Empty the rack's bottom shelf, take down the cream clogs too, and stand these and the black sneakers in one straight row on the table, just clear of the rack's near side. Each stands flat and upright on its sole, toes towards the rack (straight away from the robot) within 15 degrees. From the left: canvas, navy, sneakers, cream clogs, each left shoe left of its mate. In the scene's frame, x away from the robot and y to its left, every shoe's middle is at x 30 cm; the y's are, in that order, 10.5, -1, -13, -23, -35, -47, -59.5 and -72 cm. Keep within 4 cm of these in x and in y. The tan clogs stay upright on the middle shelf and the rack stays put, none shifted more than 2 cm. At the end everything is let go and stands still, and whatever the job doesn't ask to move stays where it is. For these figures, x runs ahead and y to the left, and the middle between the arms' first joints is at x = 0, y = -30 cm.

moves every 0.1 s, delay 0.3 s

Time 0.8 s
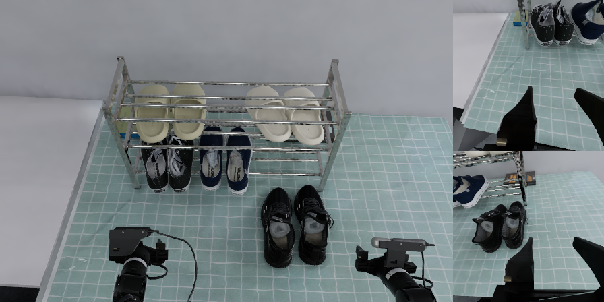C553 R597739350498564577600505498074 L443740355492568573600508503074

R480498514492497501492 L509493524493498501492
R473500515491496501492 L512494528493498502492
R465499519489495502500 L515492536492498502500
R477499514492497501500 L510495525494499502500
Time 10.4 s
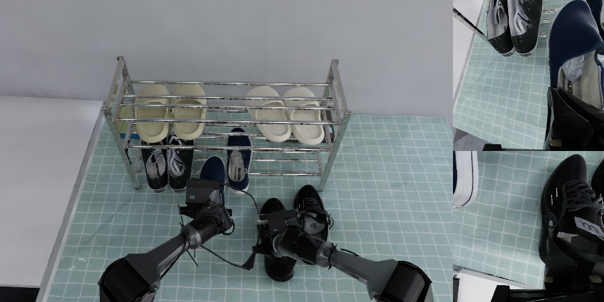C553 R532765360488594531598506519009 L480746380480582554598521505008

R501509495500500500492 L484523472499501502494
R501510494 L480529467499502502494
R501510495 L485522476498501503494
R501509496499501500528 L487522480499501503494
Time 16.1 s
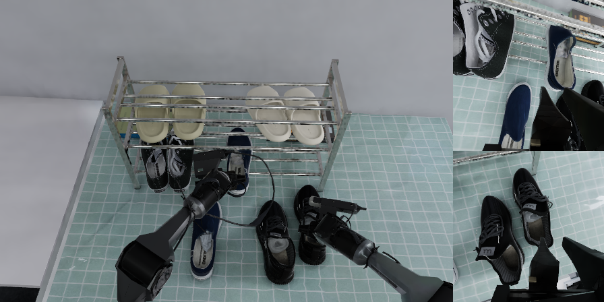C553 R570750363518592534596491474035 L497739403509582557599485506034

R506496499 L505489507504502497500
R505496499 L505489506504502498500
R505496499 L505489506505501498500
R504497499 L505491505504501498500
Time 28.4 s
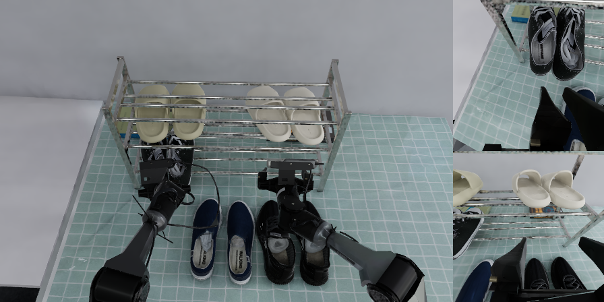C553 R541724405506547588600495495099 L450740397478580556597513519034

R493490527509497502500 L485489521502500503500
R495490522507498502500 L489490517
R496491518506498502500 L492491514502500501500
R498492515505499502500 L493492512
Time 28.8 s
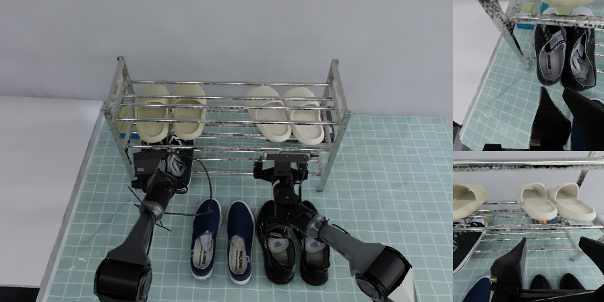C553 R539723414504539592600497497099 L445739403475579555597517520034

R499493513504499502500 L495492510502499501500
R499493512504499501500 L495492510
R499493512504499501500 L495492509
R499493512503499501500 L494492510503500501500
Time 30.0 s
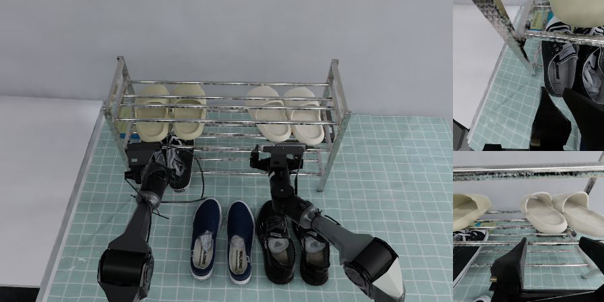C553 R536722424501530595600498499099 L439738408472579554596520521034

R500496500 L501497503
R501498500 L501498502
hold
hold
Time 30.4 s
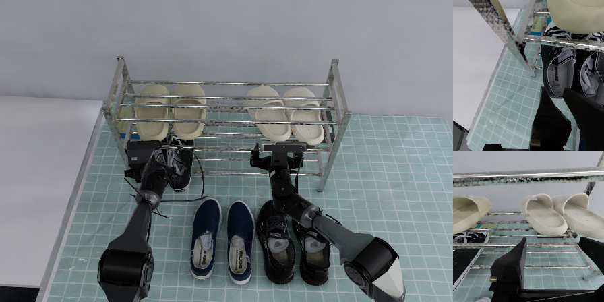C553 R536721425501530595600499499099 L439737409472578555596519521034

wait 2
R502501509501503499500 L497507509498500501500
R505503519503505499500 L495514518496501501500
R506506526503506499500 L492521524495501501500
R508510527502507498500 L492525524495501501500
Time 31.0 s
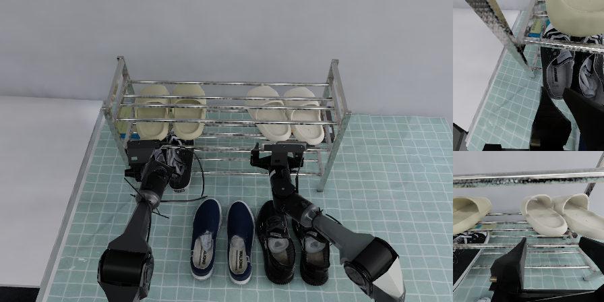C553 R536721425501529596600499499099 L439736410472578556596519521034

R507510525501505498500 L493525520496500500500
R506509522501504498500 L494523516
R502508517 L494521513
R498508514 L494519512
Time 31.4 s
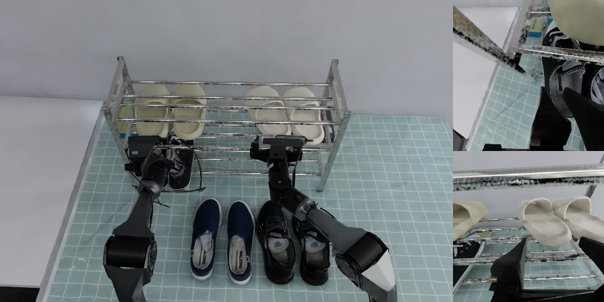C553 R537721433505526596600500495099 L436743417471580553596522519034

R492507508 L497513508500500499466
R488507503 L499507504500500499466
R494508500 L500503501500500499481
R500508499 L500502500500500499495
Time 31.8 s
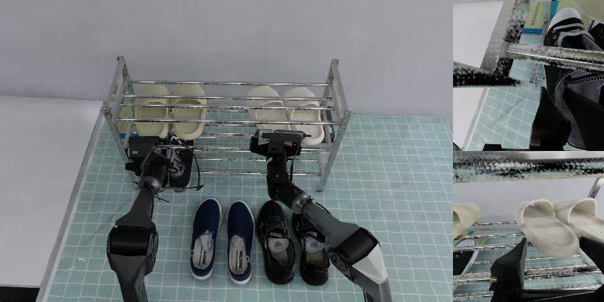C553 R537722438507524597600499493099 L435750422471581551596522518027

R500508498 L500501500500500499495
R500509498 L500501500500500499495
R499507498
R499506498
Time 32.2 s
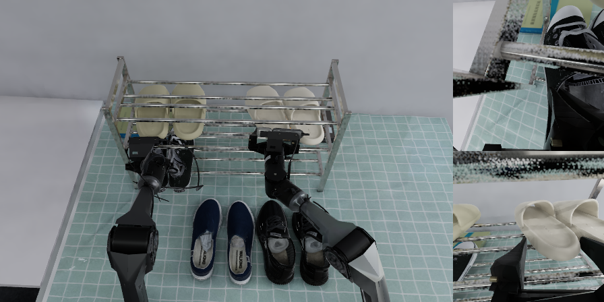C553 R537722439508524597600498492099 L434750422471581552596522518006

R499505498 L500498499
R498505498 L500495498
R499504499 L500493497
R500503499 L500490496
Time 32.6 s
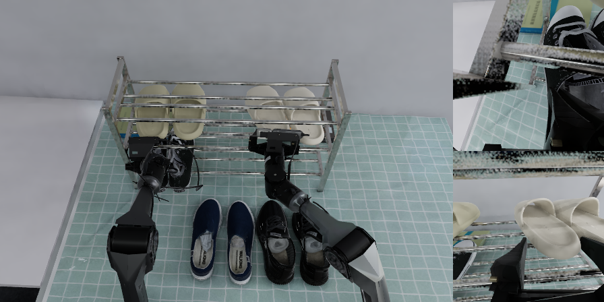C553 R537723439508524597600498492099 L434750422472581552596522518006

R500503499 L500488495
R500502500 L500486495
R500501500 L500486495
L499487495
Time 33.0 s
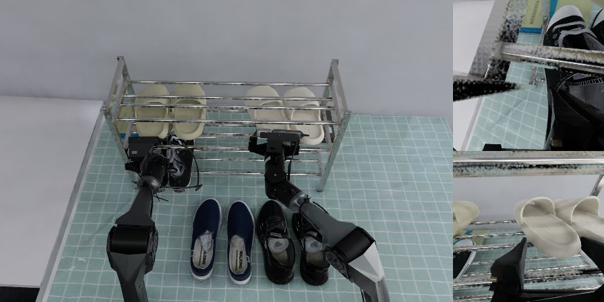C553 R537723439508525596600498492099 L434750422473581551596522517006

L499487496
L499487496
L499487496
L499487497
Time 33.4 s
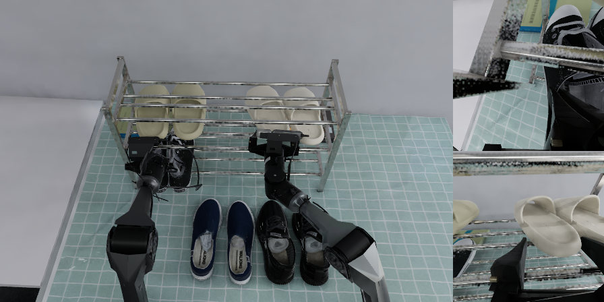C553 R537724439508525596600498492099 L435750422473582551596521517006

L499488498
L499490500503499500495
L499491502503499500495
L500493504503499500495
L500496504
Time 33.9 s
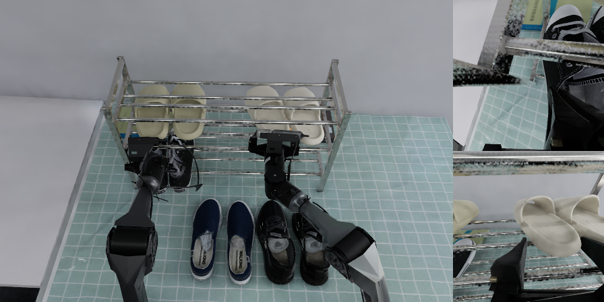C553 R537724439509525596600498492099 L434749420472583549596522517006

L501496504
L501497503
L501498503
L501499502
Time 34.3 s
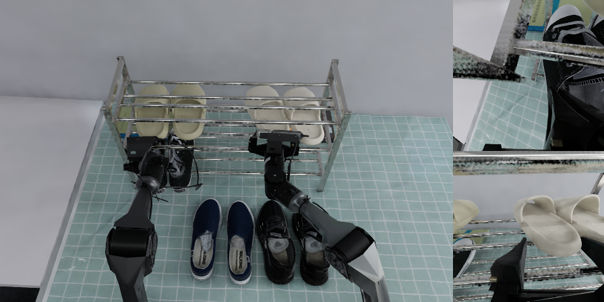C553 R537724439509525596600498492099 L434748420472582550596522519006

L501499502
L501499502
L501499502
hold
hold
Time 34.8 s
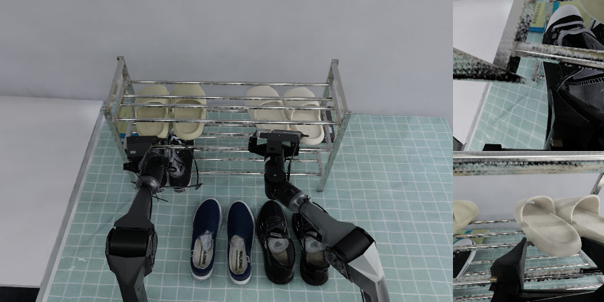C553 R537724439509525596600498492099 L434748420471582550596522519006

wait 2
R501500502499493501500 L500501491
R502500503499487501500 L501501483
R502501504499483501500 L501501472
R503499505499482500500 L501502467
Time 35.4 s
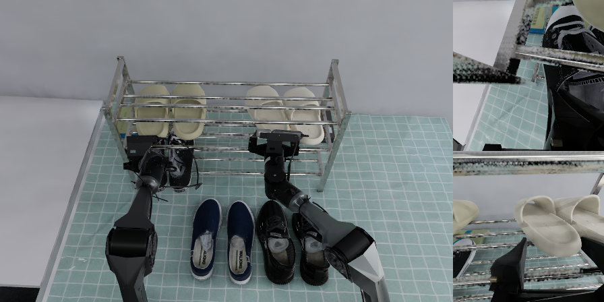C553 R537724439508525596600498492099 L434747420472581551596522519006

R501498503499488500500 L503503461
R501499501500493500500 L504503458
R500498499500497499494 L504503455
R501498498500498500494 L504503455
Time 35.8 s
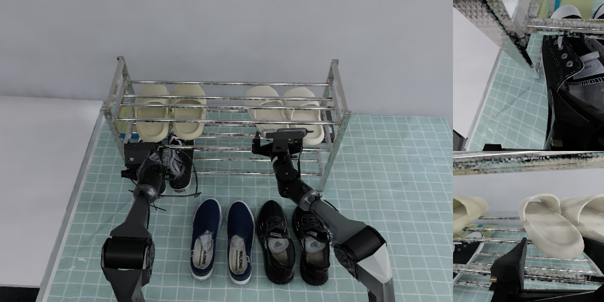C553 R537725440493527596600499508099 L434746412471581551596522520006

R500498498 L503504468
R500499498500498500493 L503505468
R500499499500498500493 L501506463
L501505470
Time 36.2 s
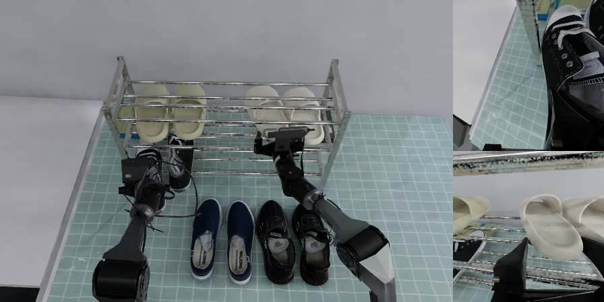C553 R537725441490527596599499511094 L434746398471581552596521520006

R500498499500498500492 L500506467
R500498499500499500492 L500507462
R500498499500499500492 L500508468
R500499499500499500485 L494513468497502501495
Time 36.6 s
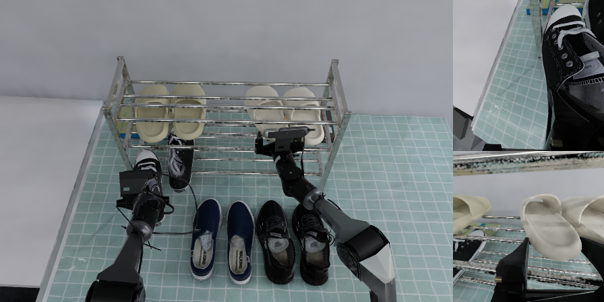C553 R537725441490527596599499511090 L435745388472580553596521520006

L488517466497503501495
L489516473497503501495
R499497494 L486519473496504500495
R499496489499500500490 L484521472497505499495
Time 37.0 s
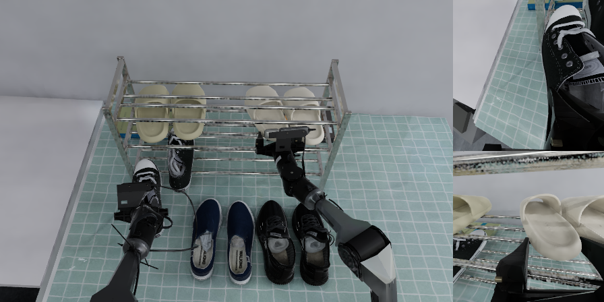C553 R537725440489528595599499512090 L434746379472580554596521518006

R499496490 L489518479498505500495
R499495486499501500490 L487521479497505500495
R499495481498501500490 L482523478498505499495
R500495484 L486519483498505499495
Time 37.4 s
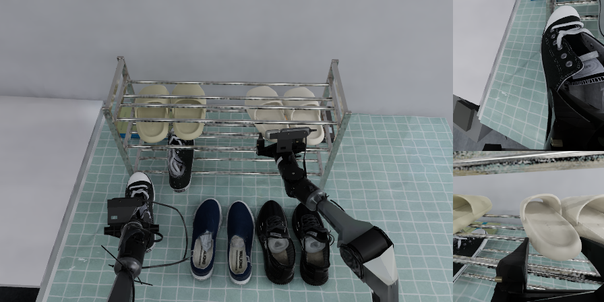C553 R538724439488528595599500512090 L429750370474580554597521515006

R500496481498501500490 L488523483498506499495
R501497477 L487526483499505498495
R501498471498502499490 L487528484500505499495
R501498470498502500490 L490528486500504499495
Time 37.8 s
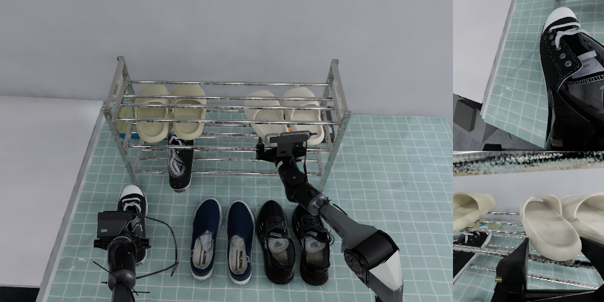C553 R537724434487531594599500513090 L423756363476581553597522510006

R501498480 L495521492
R502498483499502500490 L498520495
R502498484499502500490 L500520496498500497495
R502498483 L501521496498500497495
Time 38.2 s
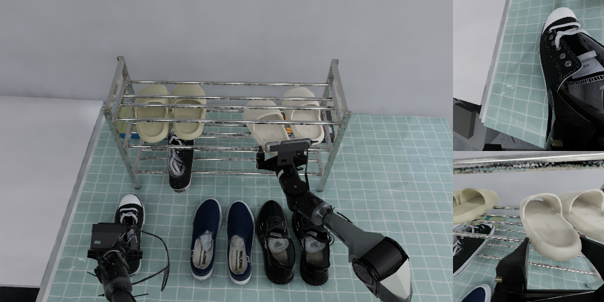C553 R537724425487533593599499514090 L419762358479581555597522505006

R502498486499502500490 L503519495498499496495
R502498489 L503515495498499496529
R502498490 L504512496497499496529
R502499490499502500490 L505512495496499496520
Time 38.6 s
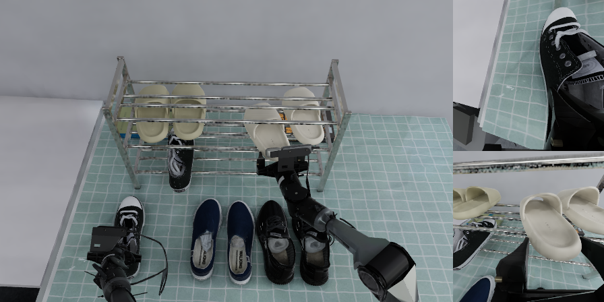C553 R537724419487534593599499514090 L417765358479580557597523503006

R502499490 L508515493495500495500
R502499490 L510517492495501494500
R502499492499502500490 L510516493495501495500
R502499495 L509514493495502496500
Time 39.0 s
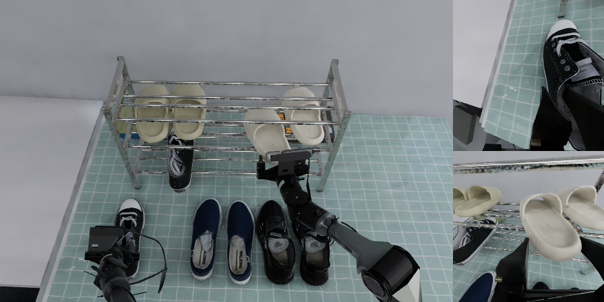C553 R537723416487535593599499514090 L415764359476578558597525507033

R502499498 L507509495497501497500
R503500499 L505505497
R503500499 L503503498
R502500499 L502501500
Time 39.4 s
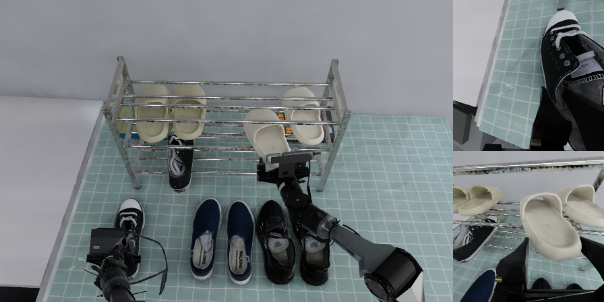C553 R537723414487536592599500514090 L417768358479580556597522505033

R502500500
R502500500
hold
hold
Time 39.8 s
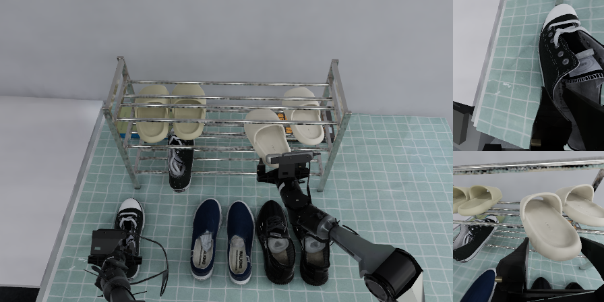C553 R537723414488536592599500513090 L418768357480581555598521505033

hold
hold
R500500501500500500514 L501492499
R500501501500500500511 L503484498
R500501500500500500508 L504475499
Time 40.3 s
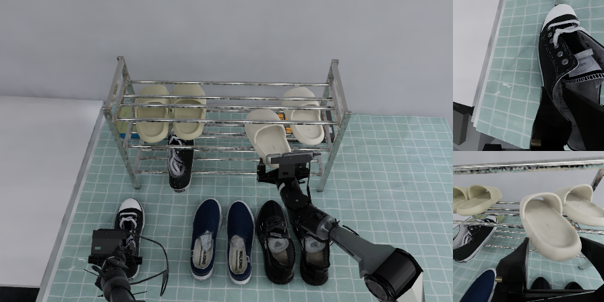C553 R537723414489536593599499512090 L418769357480581555598521504033

L503468501
R499502499493498499500 L503462503
R500503498487496498500 L503457505
R500502498482493497500 L507460513503498500500
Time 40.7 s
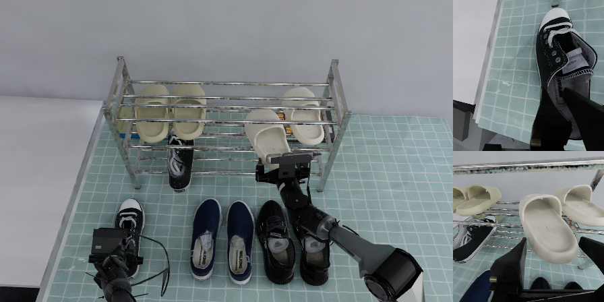C553 R537723414489536593599499512099 L420765356482583553598520503033

R500501498480492498500 L510465520503497499500
R499501498479491497500 L514470528503496498500
R499502497478492496500 L516474532503495498500
R499507499478492495500 L518479535503495497500
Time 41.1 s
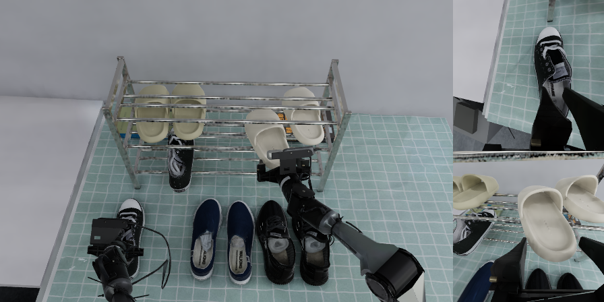C553 R538724413488549586599499514099 L422754359482583553598519503033

R498510501478491494500 L519482535503495497500
R497511508480492495500 L519483536503495497500
R496510514482494495500 L520483537503496497500
R497509512489496497500 L520482537504496497500
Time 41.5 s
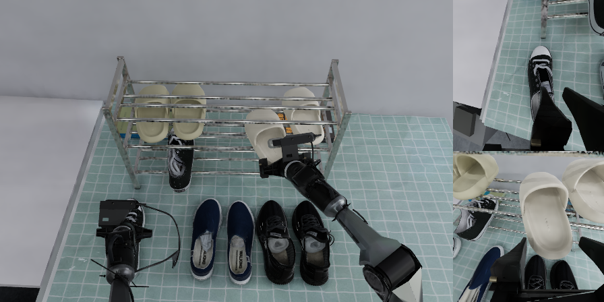C553 R538723412484569571598500521099 L429747369483582554598517506033

R498508507494498498500 L521483537504496497500
R499506504498499499493 L521483537503496496500
R499504505500499500493 L521483537503496496500
R499503505500499500490 L521483536503496497500
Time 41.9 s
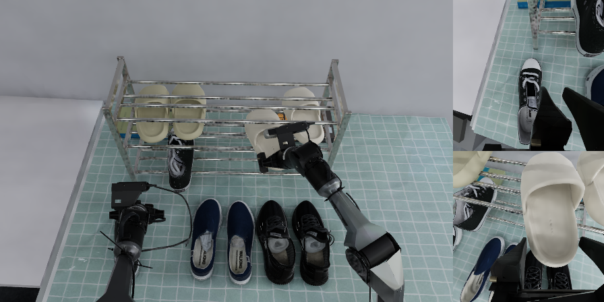C553 R537725414484581556596500527099 L436744380484582554599513510033

R499503505500500500493 L521483536503496497500
R499503504501500500482 L519483534503496497500
R499504504501500500482 L517485530503497497500
R499504503501500500482 L513487523503498498500
